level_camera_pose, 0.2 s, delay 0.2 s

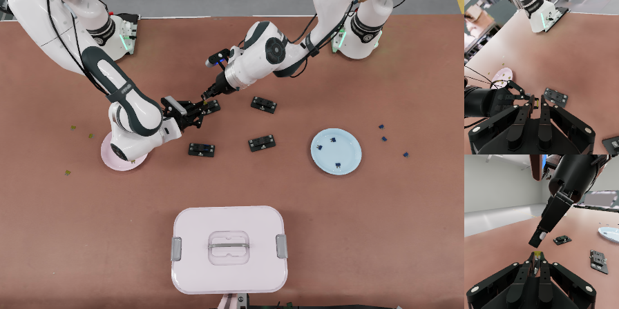R -129 925 531, 63 39 68, 73 1 -68, 16. L -113 891 553, -61 79 12, 62 37 69, 18. Camera 1034, -2 94 35, 100 2 0
R468731383563539568573501432016 L472723388439579512562537569018

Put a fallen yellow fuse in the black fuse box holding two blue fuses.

R467730384562537569574503433000
